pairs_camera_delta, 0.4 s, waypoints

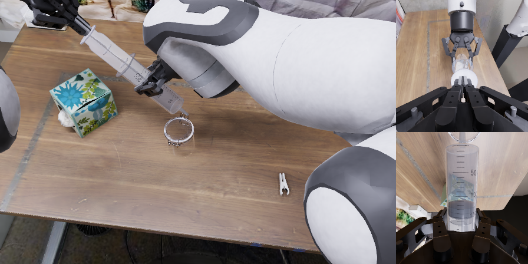R -119 -118 845, -66 24 71, -29 80 -53, 46. L -240 -217 761, 68 56 48, -28 80 -53, 1. Camera 885, 0 -55 -83

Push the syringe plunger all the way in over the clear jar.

R: position x=-1 y=+0 z=+0 rotation rx=+0.0 ry=+0.1 rz=-0.2 grip=-40 | L: position x=+27 y=+24 z=+19 rotation rx=+0.1 ry=-0.5 rz=+0.5 grip=-1
